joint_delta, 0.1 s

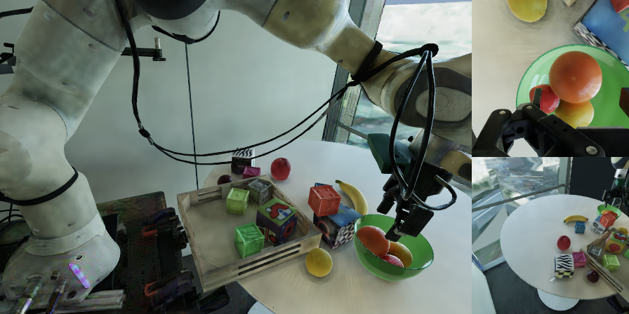R joints -5 40 -21 -84 17 111 11, 630 -230 120, -14 11 -98, 64 77 -1, 81. Camera 188 -454 480, 33 82 -48, 93 -36 2

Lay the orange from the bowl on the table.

R497521510484506539496501
